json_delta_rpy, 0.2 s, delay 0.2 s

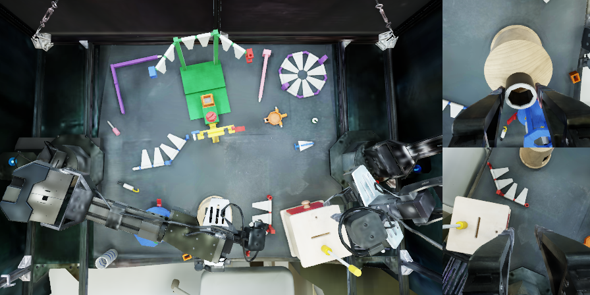R -109 -246 300, -23 48 -85, 90 44 0, 24. L -159 13 149, 0 -2 -100, -99 12 0, 36. Camera -20 6 857, 9 -2 -100, -1 -100 2

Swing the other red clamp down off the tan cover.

{"left": {"position": {"x": 0.1, "y": -0.2, "z": -2.4}, "grip": 0.00}}
